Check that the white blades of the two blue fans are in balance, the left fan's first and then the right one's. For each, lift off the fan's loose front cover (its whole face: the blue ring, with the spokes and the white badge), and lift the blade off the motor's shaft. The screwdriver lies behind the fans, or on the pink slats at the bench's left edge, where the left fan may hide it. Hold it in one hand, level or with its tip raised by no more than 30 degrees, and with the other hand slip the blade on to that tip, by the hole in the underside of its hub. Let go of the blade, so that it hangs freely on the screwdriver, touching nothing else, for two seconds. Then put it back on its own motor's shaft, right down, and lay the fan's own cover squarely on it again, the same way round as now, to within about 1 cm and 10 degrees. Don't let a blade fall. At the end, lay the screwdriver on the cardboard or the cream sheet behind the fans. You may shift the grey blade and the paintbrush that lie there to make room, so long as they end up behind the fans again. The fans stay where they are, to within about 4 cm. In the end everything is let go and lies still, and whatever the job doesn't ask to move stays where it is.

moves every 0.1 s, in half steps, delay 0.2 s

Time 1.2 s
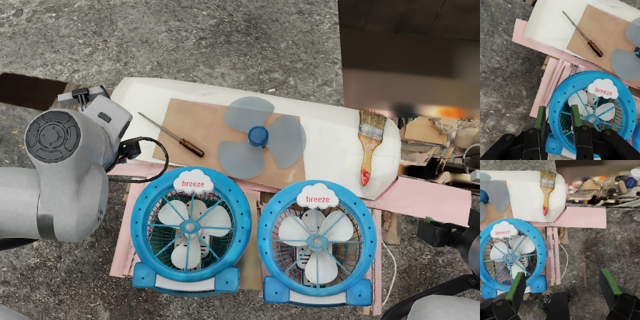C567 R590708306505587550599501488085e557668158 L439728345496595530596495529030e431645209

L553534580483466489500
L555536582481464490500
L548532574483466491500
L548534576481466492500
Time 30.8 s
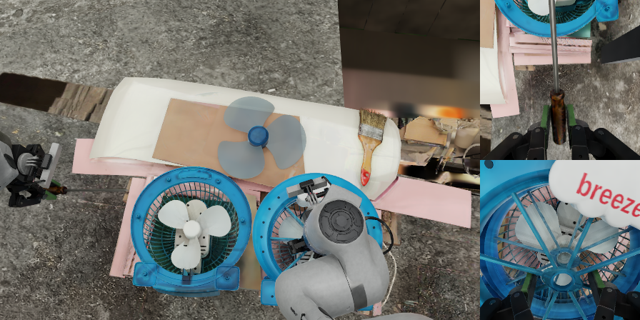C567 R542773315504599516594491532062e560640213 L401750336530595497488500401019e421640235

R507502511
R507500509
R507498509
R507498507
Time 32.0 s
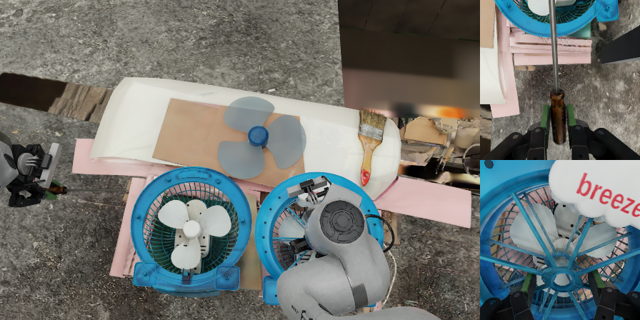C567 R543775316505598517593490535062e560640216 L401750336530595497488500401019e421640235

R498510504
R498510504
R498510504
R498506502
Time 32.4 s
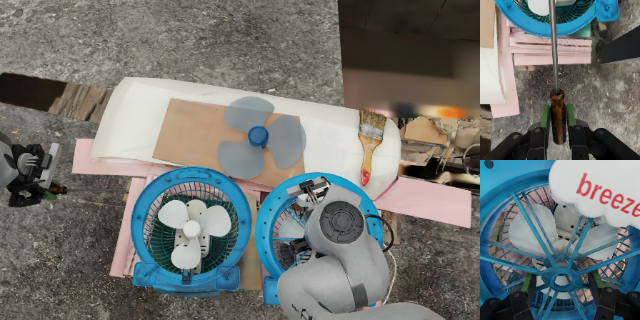C567 R543776317504598517593490535062e559640217 L401750336530595497488500401019e421640235

R498506502
R498506502
R498506502
R498506502
R498506502
R498506502
R498506502
R498506502
R498508504498502500514
R498512504
R498512504
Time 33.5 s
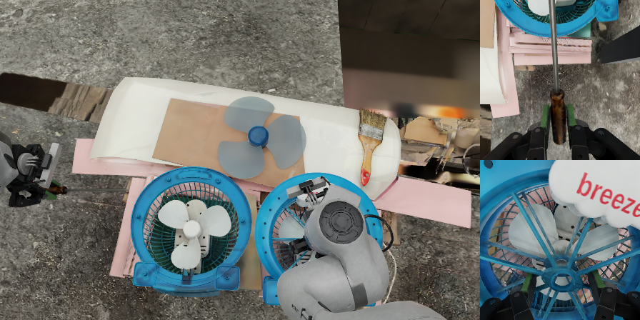C567 R543776317505598517593490535062e559640218 L401750336530595497488500401019e421640235

R500510502498502500496
R498506502498504500489
R498500500500504500490
R496496500
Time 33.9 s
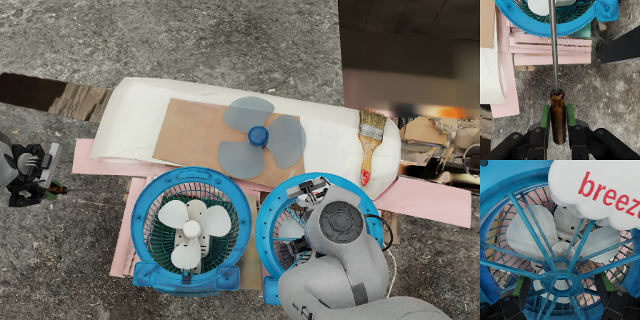C567 R544778317504599516593490536067e559640220 L401750336530595497488500401019e421640235

R496496500
R498496500
R498496498
R500496498
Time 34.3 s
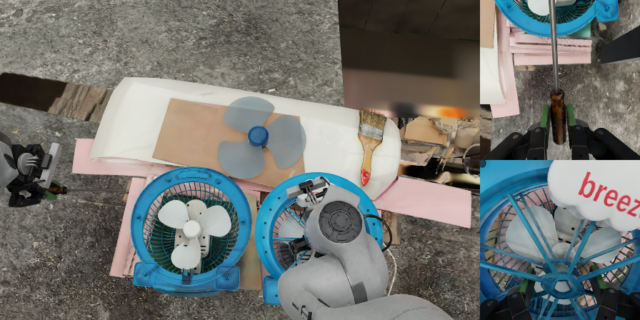C567 R543778317505598517593490535066e559640221 L401750336530595497488500401019e421640235

R500496498
R500496498
R502496498
R502496498
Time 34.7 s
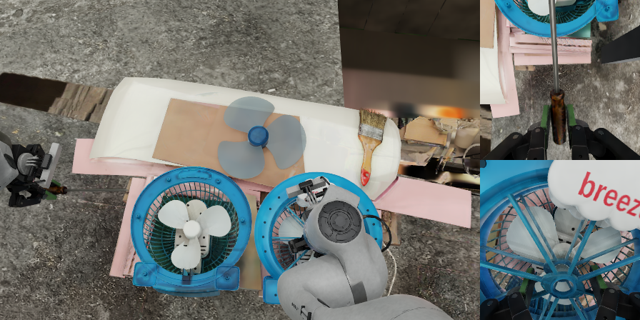C567 R543778317505598517593490534066e559640221 L401750336530595497488500401019e421640235

R502496498
R502496498
R502498498
hold
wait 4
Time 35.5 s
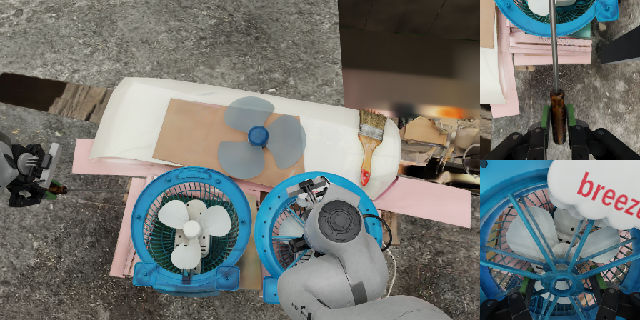C567 R543778317505598517593490534066e559640220 L401750336530595497488500401019e421640235

R498476494498500500514
R497450490498500500514
R487410485500500502511
R476380482
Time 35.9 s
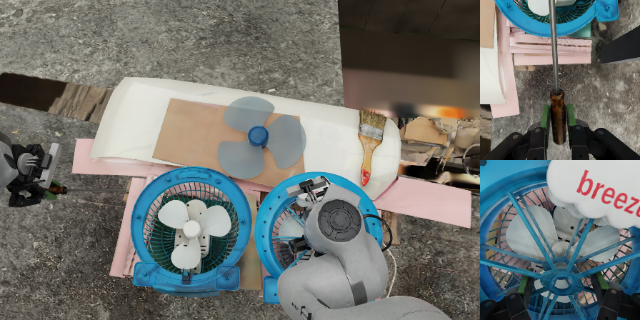C567 R543777317505599516593489534073e559640218 L401750336530595497488500401019e421640235

R449398486500502504500
R425426492499504506500
R413462497497506506500
R402492504495510506500
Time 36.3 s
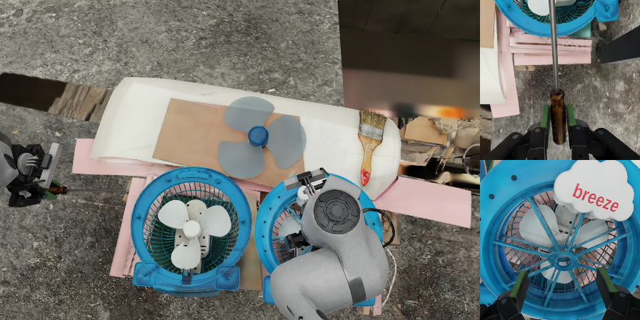C567 R539761316506598516594489533080e560641206 L401750336530595497488500401019e421640235

R396508509493512507500
R395516513491512507500
R389518517489512509500
R387520519489512509500
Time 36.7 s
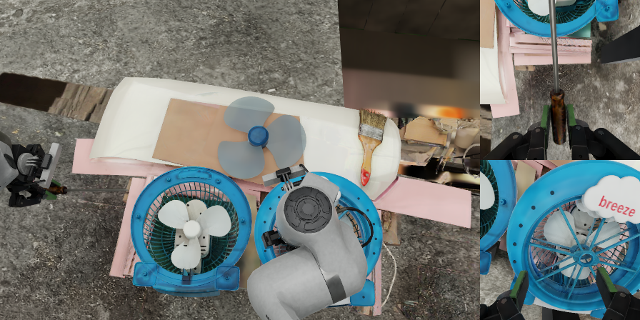C567 R527758316507599516595489529080e559641206 L401750336530595497488500401019e421640235

R387518519489512509500
R385520518489514509500
R385518518489514507500
R389518519489512507500
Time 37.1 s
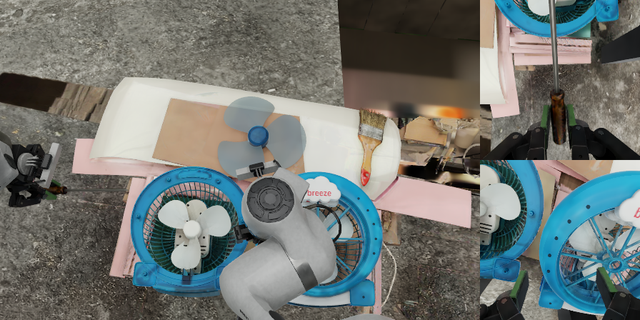C567 R514759317506599513597491524080e557641213 L401750336530595497488500401019e421640235

R389518521490512505500
R389520521490512505500
R391520521490512505500
R389524519488512505500
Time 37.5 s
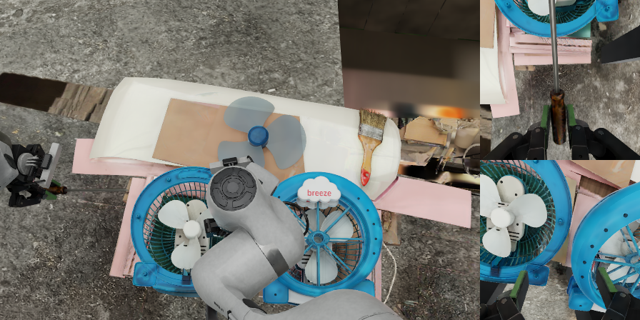C567 R498759319505599510598494518080e554641224 L401750336530595497488500401019e421640235

R389526519488512505500
R391526519488512505500
R399548518490510505500
R407568516490510505500
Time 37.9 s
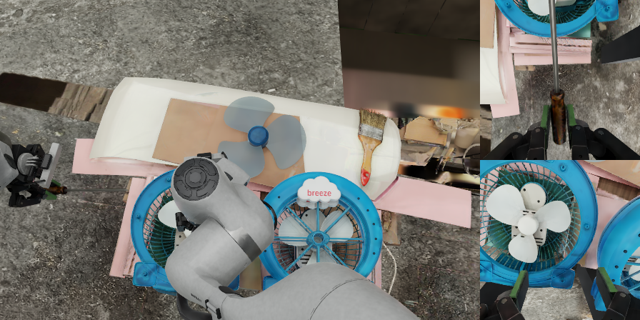C567 R484759321504600507599495513080e551643235 L401750336530595497488500401019e421640235

R421580513490508505500
R441586509490506505500
R457582510495504506500
R471574508497502506500
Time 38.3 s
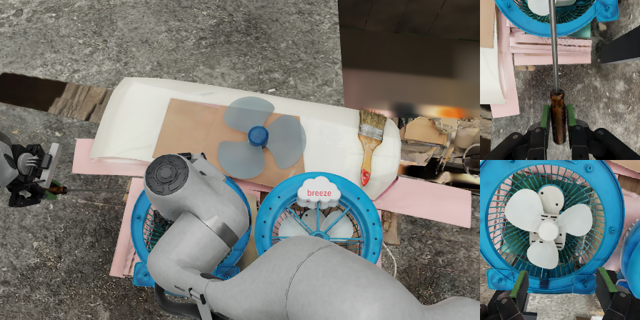C567 R474767321504600504599495509080e549646245 L401750336530595497488500401019e421640235

R479560508499502506500
R482550505
R482542505
R482540505
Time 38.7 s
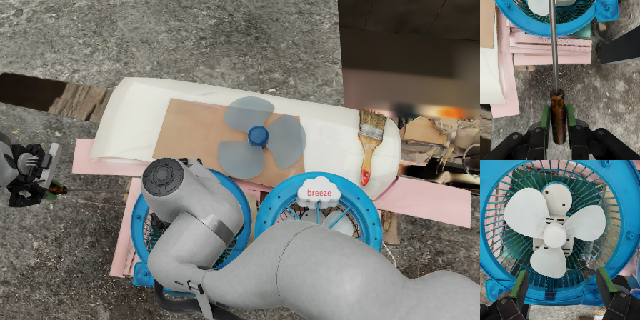C567 R473774322504600503600496508080e547648251 L401750336530595497488500401019e421640235

R484538503
R484540503
R486540501
R486536501
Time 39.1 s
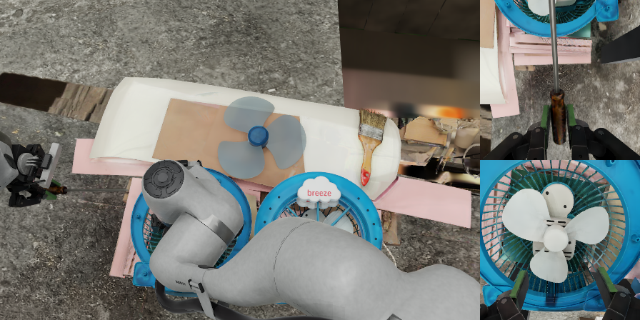C567 R473777322504600503600496508080e546650254 L401750336530595497488500401019e421640235

R486532501
R486530501
R488526501
R488524501
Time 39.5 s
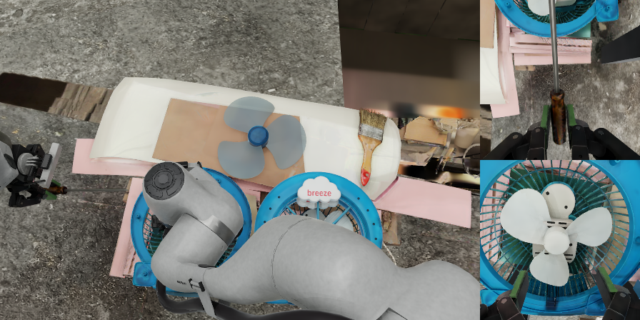C567 R472779322504600503600496508080e546650255 L401750336530595497488500401019e421640235

R488522501
R488522501
R488522501
R490520499
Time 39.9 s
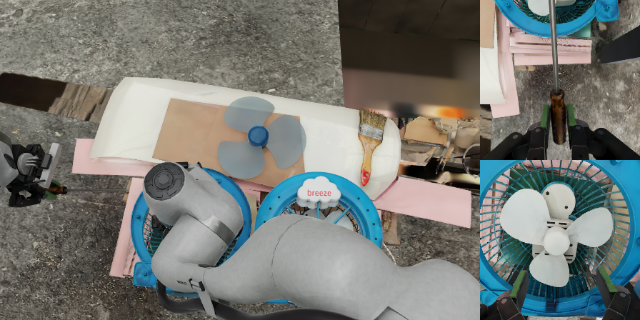C567 R472779322503600503600496508080e546651255 L401750336530595497488500401019e421640235

R494516499
R498508500
hold
R500496500
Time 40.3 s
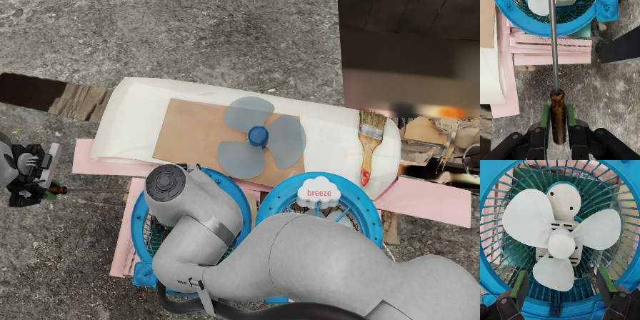C567 R471782322502600503600498508080e545652257 L401750336530595497488500401019e421640235

R500494500
R502494500
R502508500500500500479
R504522500500500500479
R504536500500500500482
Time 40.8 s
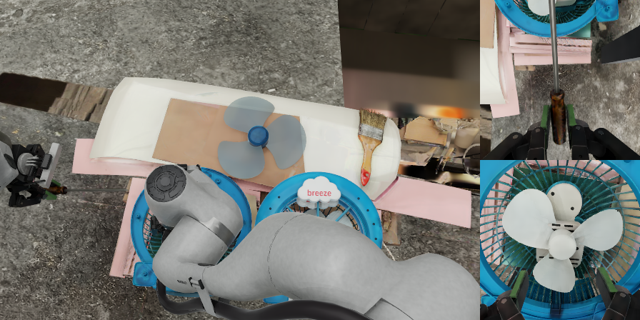C567 R471782322501600503600498508077e545652258 L401750336530595497488500401019e421640235

R504544500500500500491
R502544498
R500540498
R500534498
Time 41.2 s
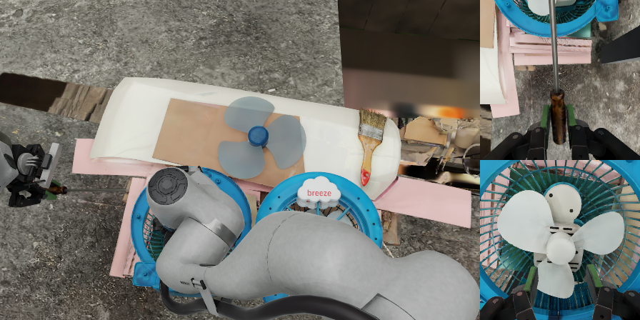C567 R471786323502600504600498508058e545653259 L401750336530595497488500401019e421640235

R500528500
R500522500
R498520504
R499518506
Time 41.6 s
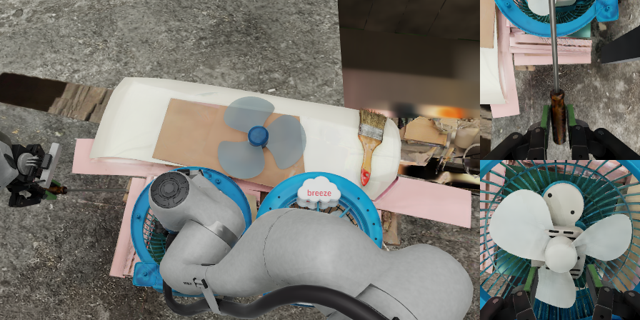C567 R471790323502600503600498508058e544655261 L401750336530595497488500401019e421640235

R497514508
R497512508
R495508508
R495508506
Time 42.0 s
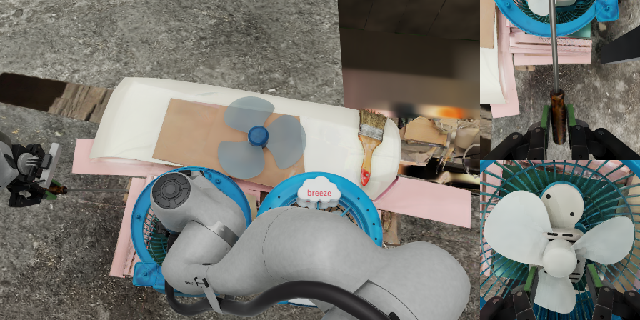C567 R472792323502600503600498508058e543655262 L401750336530595497488500401019e421640235

R495506506
R494506504
R494506504
R494506504
R496504502
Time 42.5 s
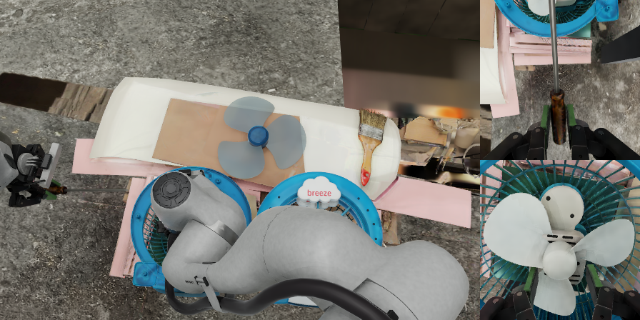C567 R472792324502600503600498508058e543656263 L401750336530595497488500401019e421640235

hold
hold
hold
hold
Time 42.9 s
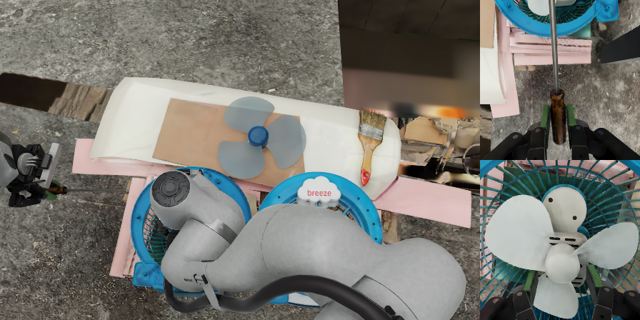C567 R471793324501600503600499508058e543656264 L401750336530595497488500401019e421640235

hold
R502498500500500498460
R502498500500500498460
R502498500500500498460
R504498498498500498460
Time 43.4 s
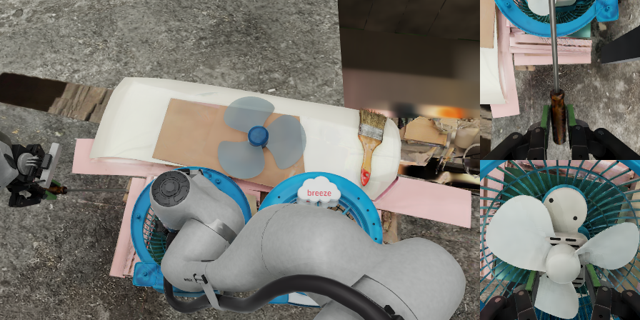C567 R471793324501600503600499508051e543657264 L401750336530595497488500401019e421640235

R502498498498500500461
R502498498498500500461
R502498498498500500461
hold
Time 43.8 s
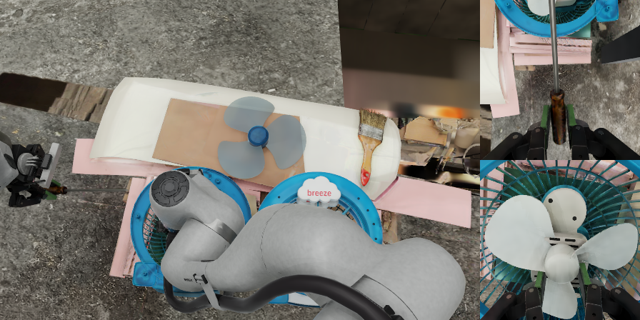C567 R471793324501600503600498508039e543657264 L401750336530595497488500401019e421640235

hold
hold
hold
hold
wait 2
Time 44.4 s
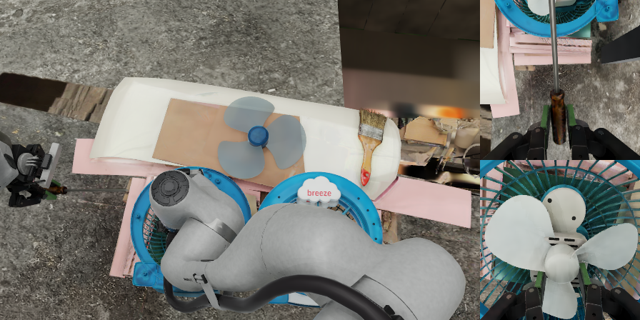C567 R471793324502600503600498508039e543657264 L401750336530595497488500401019e421640235

hold
R500492498
R500484498
R500472498
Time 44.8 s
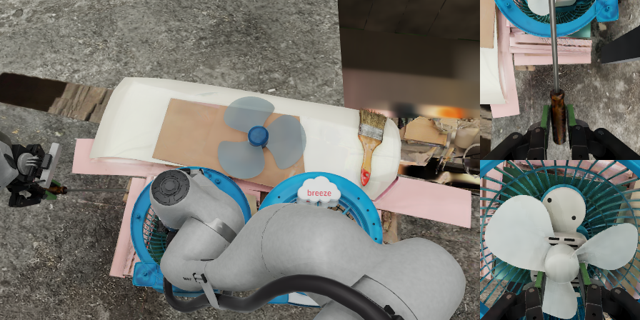C567 R471793324502600502600498507039e543656264 L401750336530595497488500401019e421640235

R502460498
R500422496
R502390496
R506364496505500512490
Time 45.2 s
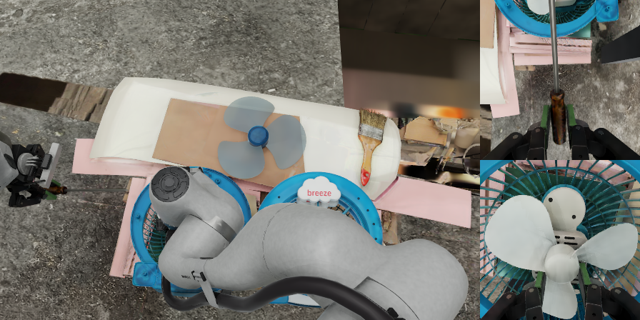C567 R471790324501600501600499507039e544655262 L401750336530595497488500401019e421640235

R516352495506500524490
R530360494507502536490
R546374492509502541490
R550390494512504543490
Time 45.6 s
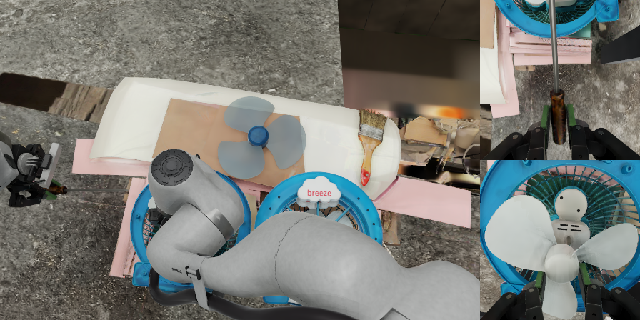C567 R468772324492600500599508507039e547649253 L401750336530595497488500401019e421640235

R548400496514504545490
R538414497516506545490
R530422500516506545490
R522434504516506545490
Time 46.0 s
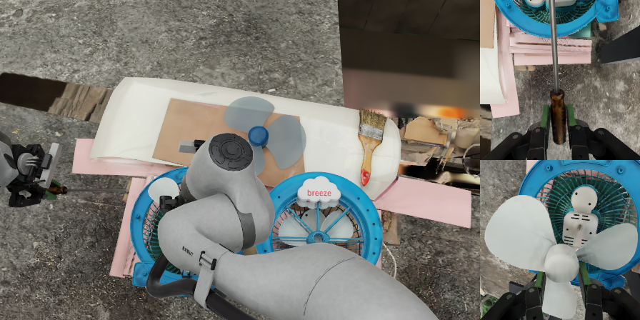C567 R471753323464593500593536506039e552642234 L401750336530595497488500401019e421640235

R517444507514506545490
R510452505512506545490
R504456504510506545490
R500460500508504546490
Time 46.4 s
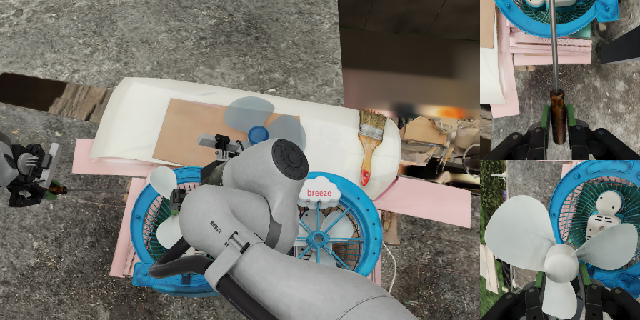C567 R471743324441580505581559507039e554641225 L401750336530595497488500401019e421640235

R498460500508504546490
R498462500506504546490
R498464500506504546490
R498466498506504546490
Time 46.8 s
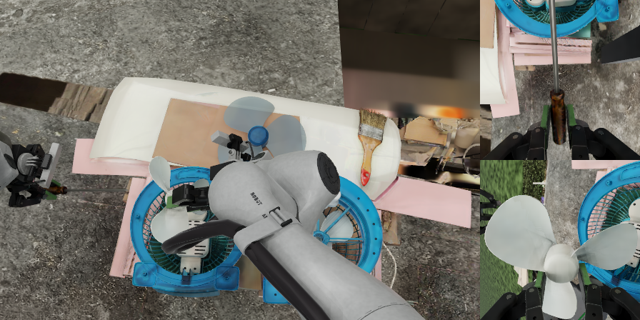C567 R468735325422562508562578508039e556640223 L401750336530595497488500401019e421640235

R498466498504504546490
R502476498503504536490
R504488498502502526490
R506500498499502516490
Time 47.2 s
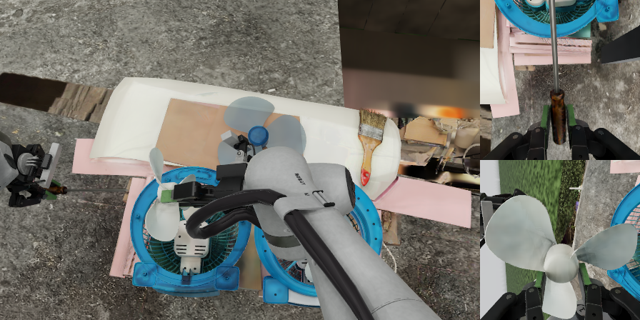C567 R465728325409539510540591511039e557640223 L401750336530595497488500401019e421640235

R506506498499502510490
R508514499496502504490
R510516499
R512520499
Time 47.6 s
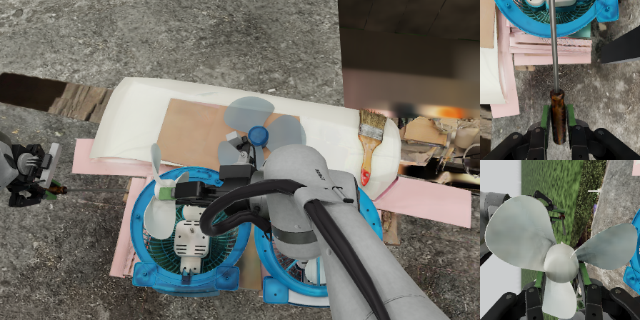C567 R464725325405531511532594513039e558640223 L401750336530595497488500401019e421640235

R512520499
R512520501
R512522501
R510520501
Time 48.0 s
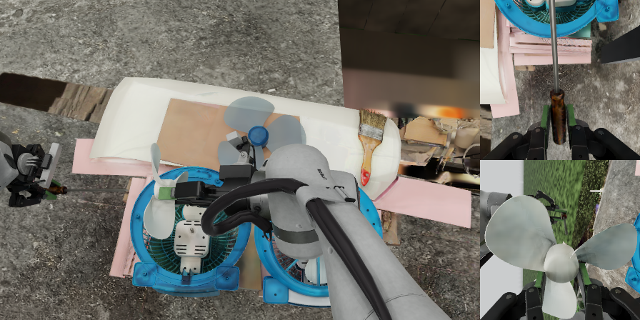C567 R465725325405530511532594512039e558640224 L401750336530595497488500401019e421640235

R506516500
R502510500
R500504500
hold
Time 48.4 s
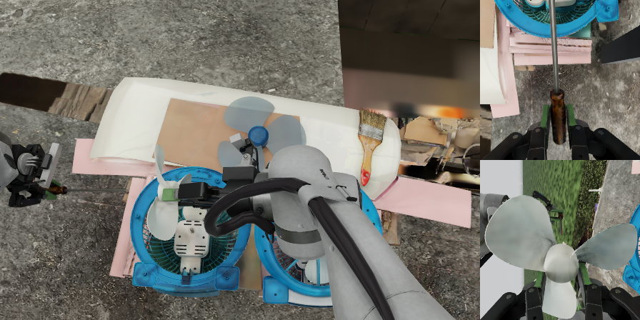C567 R466727325405531511532594510039e558640224 L401750336530595497488500401019e421640235

hold
hold
hold
hold
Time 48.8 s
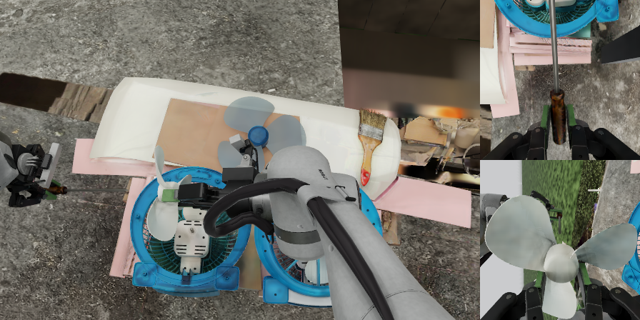C567 R466728325406531511532594510039e558640225 L401750336530595497488500401019e421640235

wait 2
R479502508500500502490
R457508516
R433516520
R419524521
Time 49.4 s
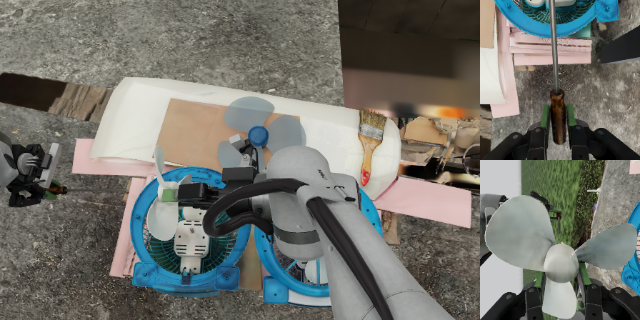C567 R465728325406532511533594510039e558640226 L401750336530595497488500401019e421640235

R427526520
R435528519
R446524523
R456520522
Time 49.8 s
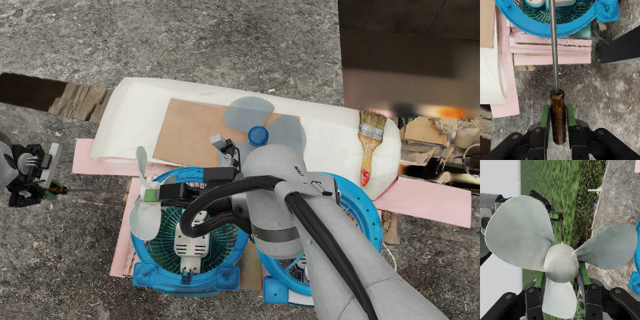C567 R456730325406532511533594510039e556641230 L401750336530595497488500401019e421640235

R459516519
R463514517
R471510514
R479508512
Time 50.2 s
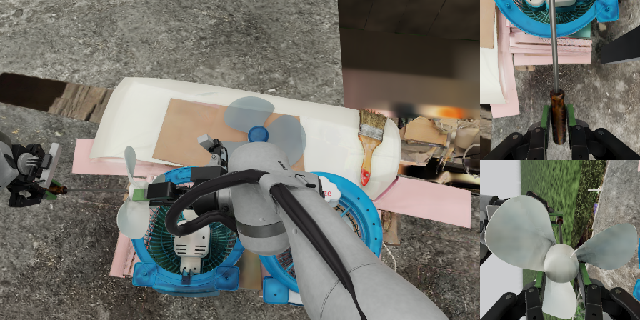C567 R450732327406532510533594510039e554642235 L401750336530595497488500401019e421640235

R483506511
R487506511
R491504509
R493504507
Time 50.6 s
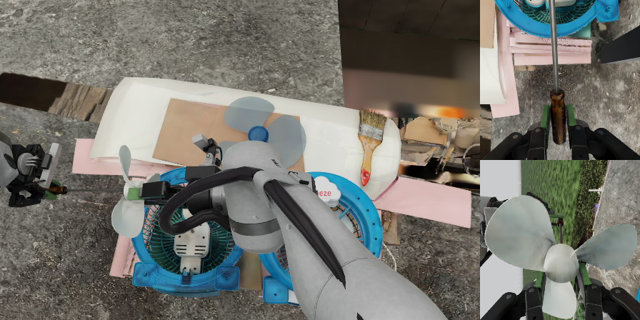C567 R448733327406532511533594510039e553642236 L401750336530595497488500401019e421640235

R494502504
R494502504
R496502504
R498502504
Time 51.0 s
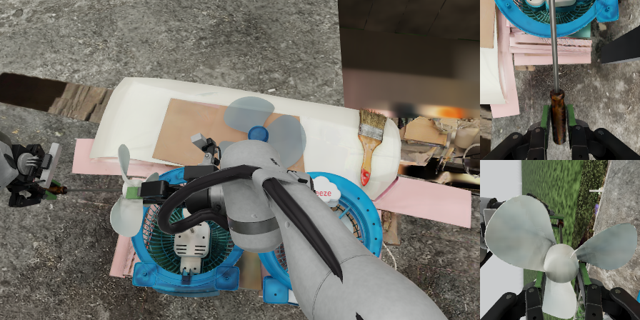C567 R447733328406531511532594510039e553643237 L401750336530595497488500401019e421640235

hold
hold
hold
R500500500
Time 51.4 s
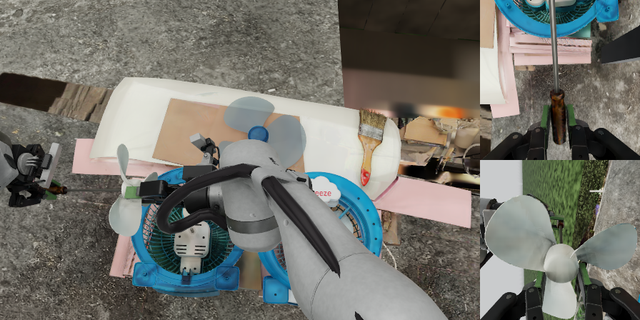C567 R447733328406531511532594510039e553643238 L401750336530595497488500401019e421640235

hold
R498500500
R496502500
R496502500
R496502500
R494502500
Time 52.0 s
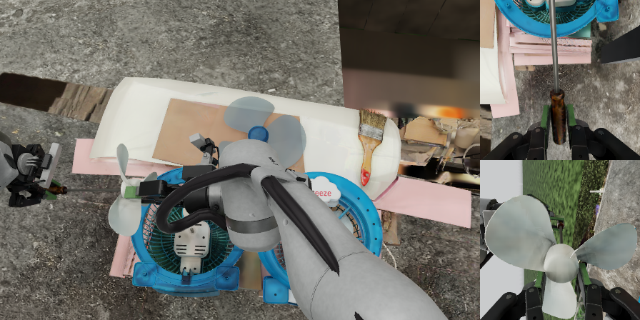C567 R446733328406531511532594510039e553643238 L401750336530595497488500401019e421640235

R494502500
R494502500
R494504500
R492504501
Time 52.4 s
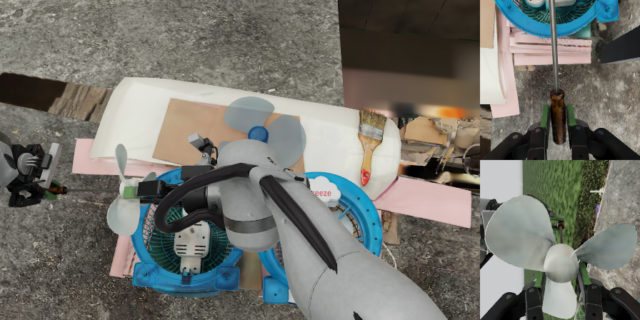C567 R446734328406531511532594510039e552643239 L401750336530595497488500401019e421640235

R490504501
R492502501
R494502500
hold
